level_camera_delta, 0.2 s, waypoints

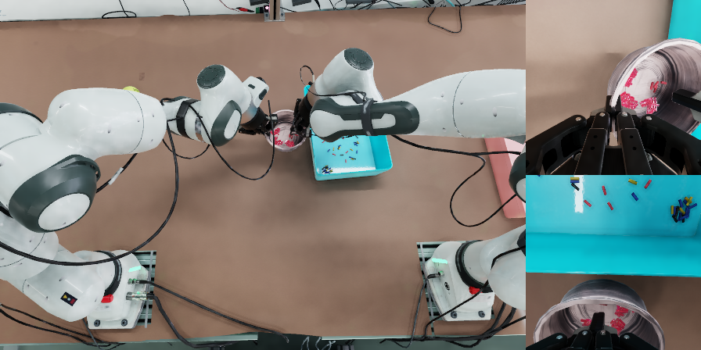R 84 948 448, -32 95 -3, 11 1 -99, 2. L -5 956 438, 35 94 3, 93 -35 9, 6. Camera 1069, -2 96 30, 100 2 0

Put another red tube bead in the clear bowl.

R496495499500499503498 L500500500500500500494
